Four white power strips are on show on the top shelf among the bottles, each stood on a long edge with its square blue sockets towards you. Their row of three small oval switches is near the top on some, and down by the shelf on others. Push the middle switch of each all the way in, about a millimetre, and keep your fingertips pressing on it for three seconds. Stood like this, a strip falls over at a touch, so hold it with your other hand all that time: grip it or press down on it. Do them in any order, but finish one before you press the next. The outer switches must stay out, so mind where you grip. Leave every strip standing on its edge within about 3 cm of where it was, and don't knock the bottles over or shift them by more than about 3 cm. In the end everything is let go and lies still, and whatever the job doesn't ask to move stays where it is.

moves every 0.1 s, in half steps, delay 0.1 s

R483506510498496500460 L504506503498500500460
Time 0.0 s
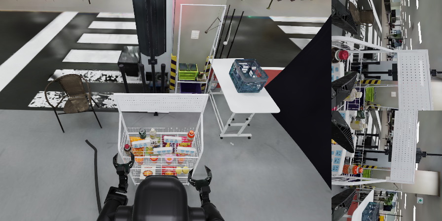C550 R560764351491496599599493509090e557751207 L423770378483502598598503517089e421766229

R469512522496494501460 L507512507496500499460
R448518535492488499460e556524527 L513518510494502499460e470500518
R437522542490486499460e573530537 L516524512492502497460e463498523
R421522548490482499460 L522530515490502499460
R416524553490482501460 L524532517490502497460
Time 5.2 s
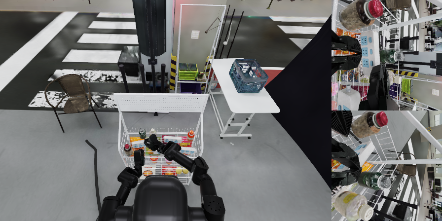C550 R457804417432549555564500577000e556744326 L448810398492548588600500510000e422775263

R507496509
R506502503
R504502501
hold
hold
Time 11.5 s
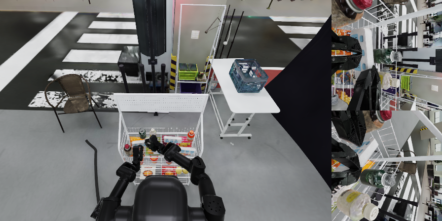C550 R457809418433548557565500576000e554744325 L446812408499546589600500501000e414772274

R516468480502506500500 L521482475494530503500
R535460459500512500500 L533480478494532501500
R556462420498518500500 L548480480492534501500
R565466391498520502500 L560476484492534503500
R573484376496524501500 L583480485492532503500
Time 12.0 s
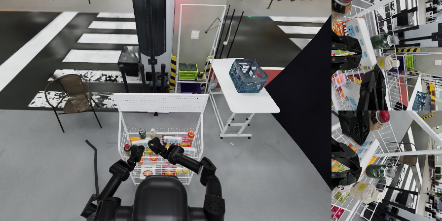C550 R468801409442549565574498567000e570745322 L454805404523551583596501473000e403766276

R575496374496528501500 L597484486492530501500
R574522384494528501500 L613494488490528501500
R576544398494530501500 L620498491490526503500
R572566428494532499500 L622506489490524503500
R562584448494530499500 L614512492490520503500
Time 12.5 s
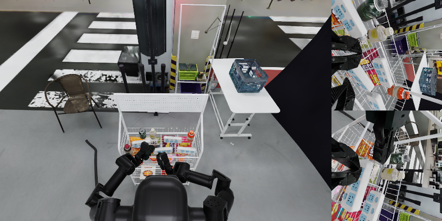C550 R490806384463551578590499543000e589753307 L480801402540556572587501451000e406765288

R550580484496526499500 L596518492492514503500
R536576501494522499500 L578518492494512501500
R517538508498512500500 L539518491494506501500
R508514501 L513514492
L501512494
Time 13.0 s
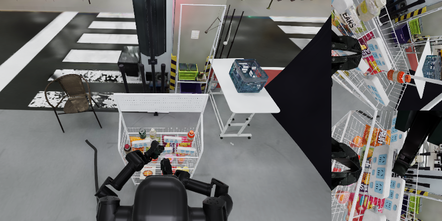C550 R499821381478554581596499527000e587759299 L497803401546559566582500442000e416765297

L503510494
L503508494
L503508494
L501508496
L501506496
L501504496
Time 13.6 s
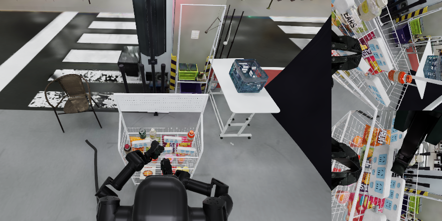C550 R499821381478554581596499527000e587759299 L497803401546560565582500443000e416765297

L502502498
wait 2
R499502508 L504506498
R500504518 L508514497
R499502526 L506522499
R498502533 L500526500
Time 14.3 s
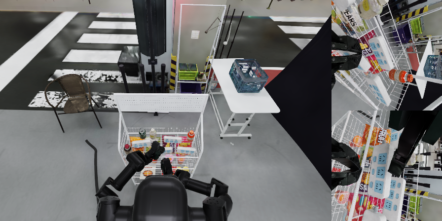C550 R499822383478554581596500527000e587759300 L499805401547560565582499442000e416766296

R498504534 L496526497498500502500
R498506534 L495528493
R500504532 L491528491497502504500
R498504531 L488532485495502505500
R499502524 L486534484493500505500
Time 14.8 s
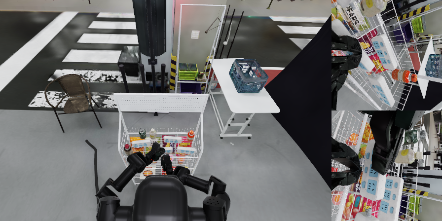C550 R499823391477554581596500527000e584759303 L499809400547560564581499442000e416766296

R498500518 L483540480491500507500
R498498512 L483544480491500507500
R497498510 L481546478491500507500
R497498508 L481546478491500507500
R497498508 L481546478491500507500
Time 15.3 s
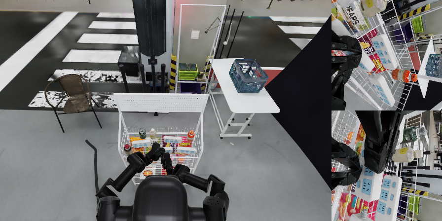C550 R499823394478554581596499527000e582759304 L499809400547561564581499442000e416766296

R497498506 L481546478491500507500
R499496506 L481546478491500507500
R499496506 L481546478491500507500
R499494506 L481546478491500507500
R499494506 L483546478491500507500
R499494506 L483546478491500507500
R499494506 L483546478491500507500
R499494504 L483546478491500507500
R499494504 L483546478491500507500
